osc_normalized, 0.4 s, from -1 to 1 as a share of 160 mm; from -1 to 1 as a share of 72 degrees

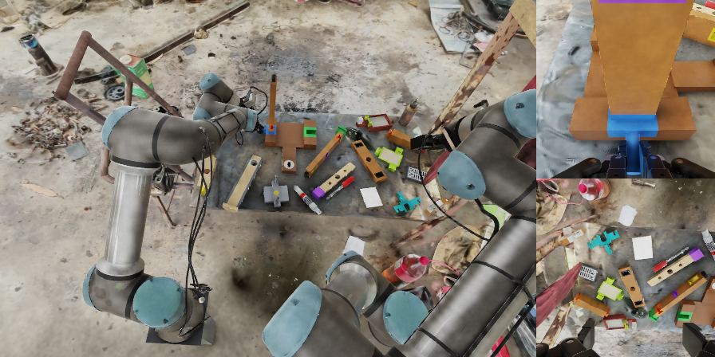R 376 -359 412, 48 -1 -88, -5 100 -4, 88. L 746 108 31, 0 -61 -79, -100 1 -1, 16. Camera -135 47 1015, 54 1 -84, 6 -100 2

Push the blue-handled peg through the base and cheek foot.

[0.297, 0.233, -0.326, -0.194, 0.061, 0.275, -0.04, -0.009, 0.121, 0.138, 0.007, -0.005, -0.012, -0.47]
